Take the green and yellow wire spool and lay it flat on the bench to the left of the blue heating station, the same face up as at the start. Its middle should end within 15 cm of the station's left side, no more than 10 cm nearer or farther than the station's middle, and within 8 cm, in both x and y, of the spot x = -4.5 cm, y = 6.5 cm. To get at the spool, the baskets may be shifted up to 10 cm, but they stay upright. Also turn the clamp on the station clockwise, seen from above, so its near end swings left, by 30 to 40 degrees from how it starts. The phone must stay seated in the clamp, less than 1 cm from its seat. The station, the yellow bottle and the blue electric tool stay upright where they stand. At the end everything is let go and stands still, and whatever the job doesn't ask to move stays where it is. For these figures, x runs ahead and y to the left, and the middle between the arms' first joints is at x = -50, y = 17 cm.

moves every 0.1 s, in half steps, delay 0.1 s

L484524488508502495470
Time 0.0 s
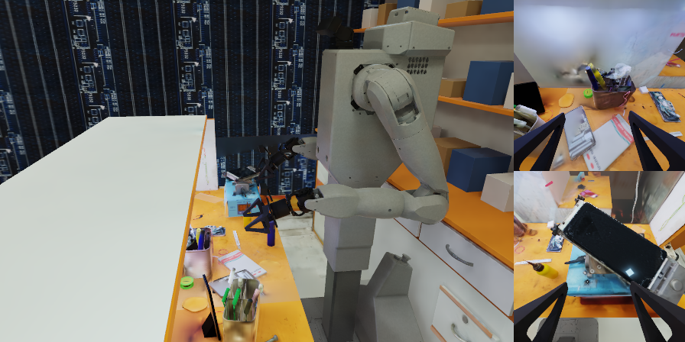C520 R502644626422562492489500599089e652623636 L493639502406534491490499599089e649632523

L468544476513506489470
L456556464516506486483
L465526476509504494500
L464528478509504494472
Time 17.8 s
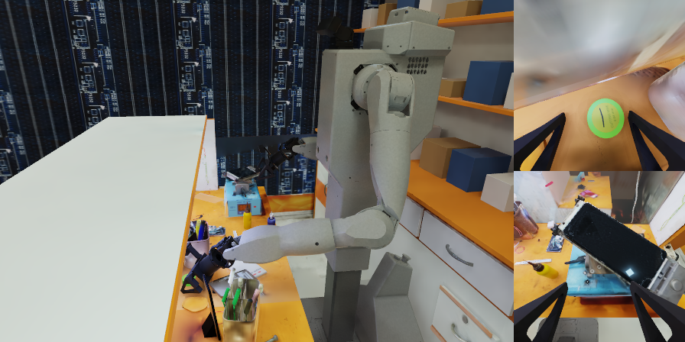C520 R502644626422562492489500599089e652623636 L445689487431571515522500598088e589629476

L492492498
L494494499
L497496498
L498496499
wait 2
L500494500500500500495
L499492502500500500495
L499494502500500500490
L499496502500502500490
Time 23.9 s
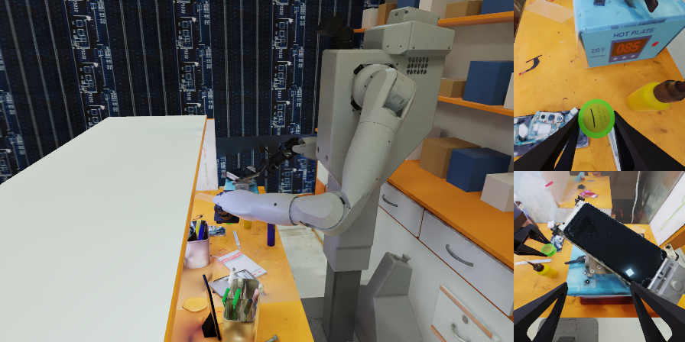C520 R502644626422562492489500599089e652623636 L474680580507571571600499491045e559621482

L490504539502514501500
L492508525502506501500
L499522521
L499532513498502499500
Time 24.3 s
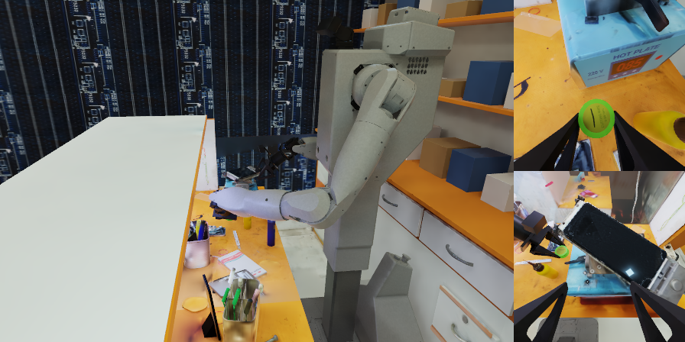C520 R502644626422562492489500599089e652623636 L473681589512569571599500484045e554621489

L502526515
L499518513
L497510517
L500510516501504503500
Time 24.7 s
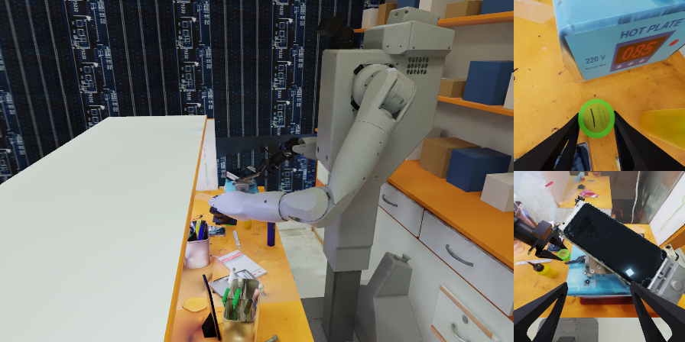C520 R502644626422562492489500599089e652623636 L473686589513570570599499484045e553622492

L499512513
L499512509
L498510508
L499506506
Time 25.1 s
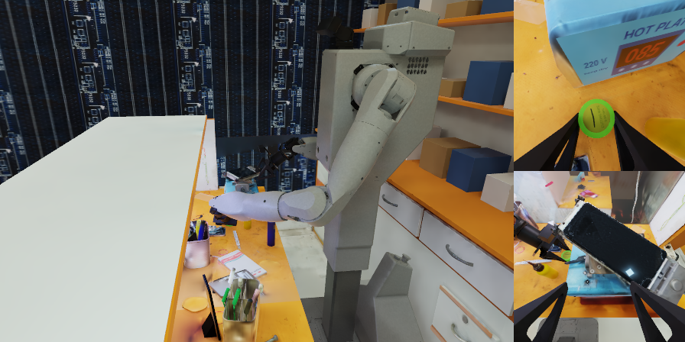C520 R502644626422562492489500599089e652623636 L473688591513570570598499482045e553622494

L500502504
hold
hold
hold
R500494519505486499500 L502502501500502500514
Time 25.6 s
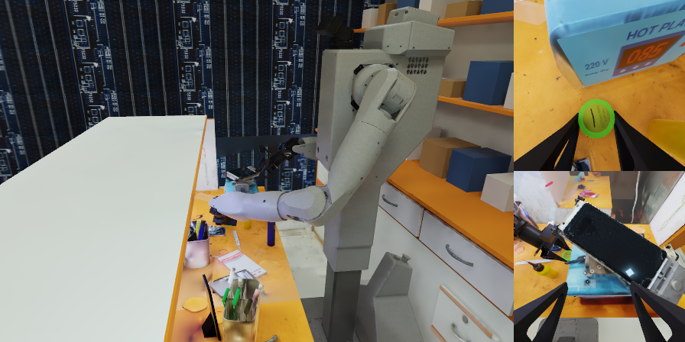C520 R502644626422562492489500599089e652623640 L473688591513570570598500482045e552622494

R502490539514470497500 L502502501500502500513
R501486559521464496500e482472664 L499472497500500500509
R504486559523458497500e477458676 L498442492
R505488553519458495500e476450666 L497426477
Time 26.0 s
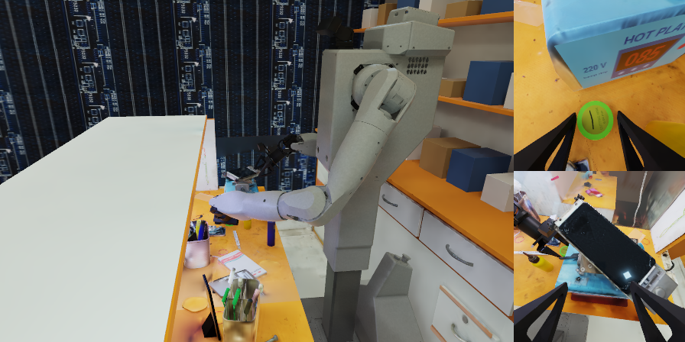C520 R502643632424563485475493597089e650621653 L474686593514571570598500481057e552622493

R505488550519460495500e475446656 L492430460
R503490553518464497500e473442643 L486440442
R502492555521460496500e470430646 L490466459
R504496559522456495500e466422643 L496488484
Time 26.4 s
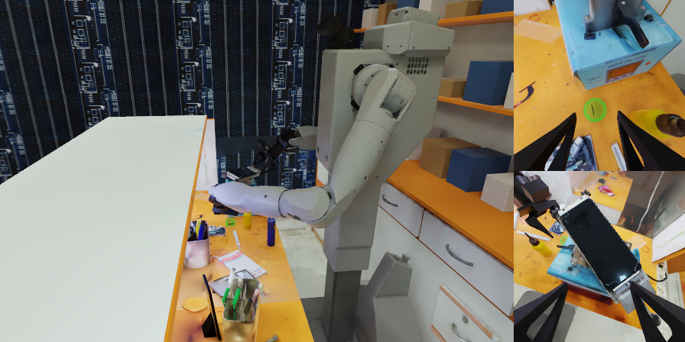C520 R503641638429566476456486589089e647614675 L473674587513570570598500481057e553619487

R502498562522454495500e463416637 L500500493
R502498567524454496500e461414626 L502498504
R501502548518466497500e472442581 L502498504
R500506542516470496500e474454562
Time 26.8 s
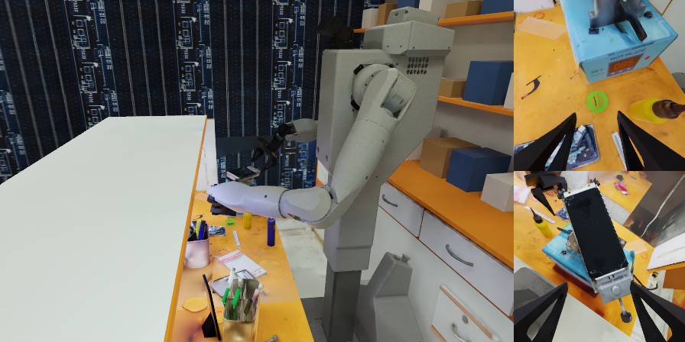C520 R503639649439572466434477571089e641602695 L472673584512571570598501482057e553619484

R498508534512476496500
R498508529511480497500
R499506521508486498500
R497510512505488499500e493510496
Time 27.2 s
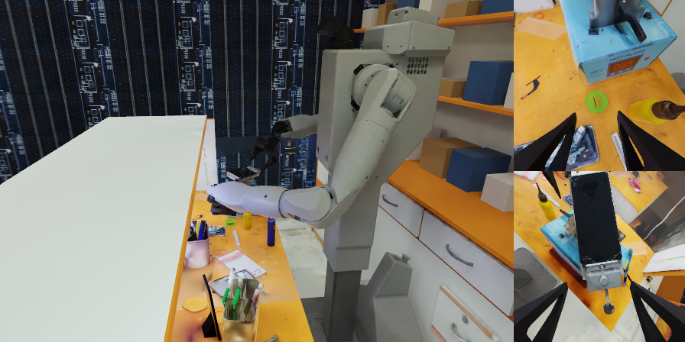C520 R502640655445575463424474560089e637596703 L472673584513571570598500482057e553619484

R495512509505488499500e492522486
R489512507504492500500
R489510507504490500500
R491510506507488500500
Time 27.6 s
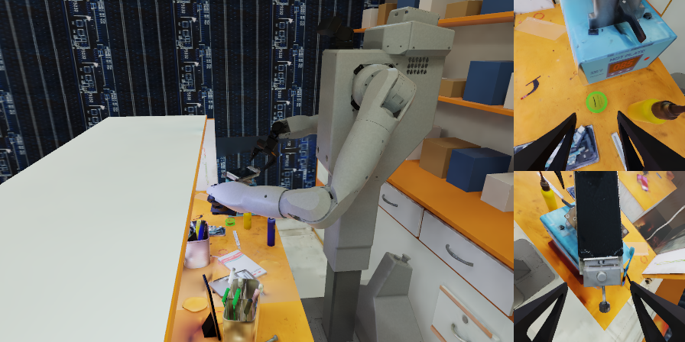C520 R502643656448577462420473554089e635597703 L472673584513571570598500482057e553619484

R490510508507488500500e484510500
R495506504503492499500e492516490
R492500502
hold
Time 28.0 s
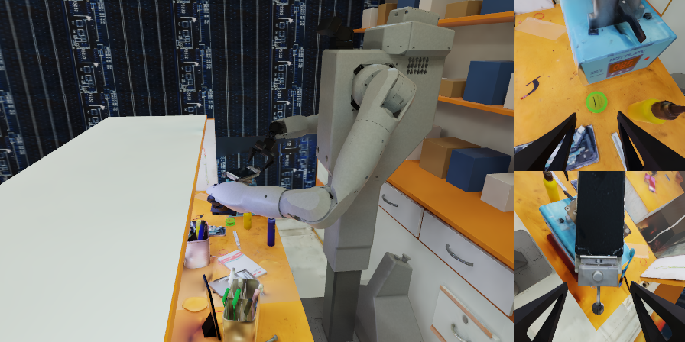C520 R500644657451578462417471547089e632598704 L472673584513571570598500482057e553619484

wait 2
R497516493498504499495
R491530488497508501495
R488528488497506501490
R487516494500502500490
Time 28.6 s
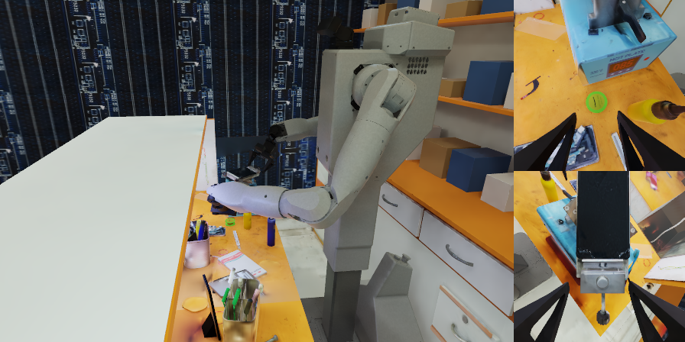C520 R500649654451578461418473550081e632600702 L472673584513571570598500482057e553619484

R490506501500500500490e494522482
R493500503502500501490e500520481
R499502497497510501490
R508504491495514501490
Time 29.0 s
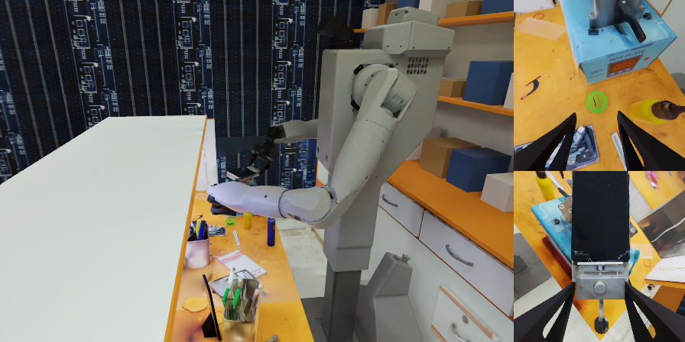C520 R498650655450578462419472551064e633604698 L472673584513571570598500482057e553619484

R518508485491526499490
R525510478487534499490
R526510473486540501495e558548397
R524510472486538501495e555548386
